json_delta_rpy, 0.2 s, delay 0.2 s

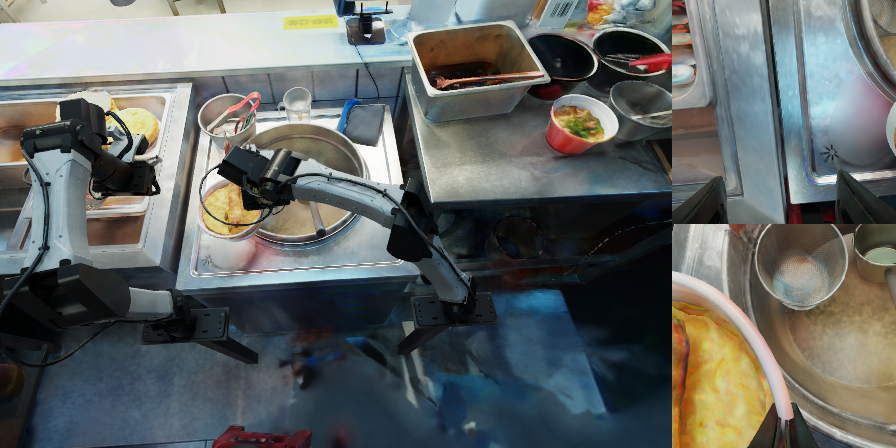R 259 126 262, 43 29 -86, 21 -95 -22, 4. L 255 377 324, 27 -1 -96, -5 -100 -1, 54. Camera -188 -34 968, 46 -2 -89, -6 -100 -1

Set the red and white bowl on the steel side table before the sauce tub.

{"right": {"position": {"x": 1.3, "y": -25.7, "z": 12.7}, "rotation": {"roll": -0.1, "pitch": 0.0, "yaw": -2.9}, "grip": 0.00}, "left": {"grip": 0.55}}
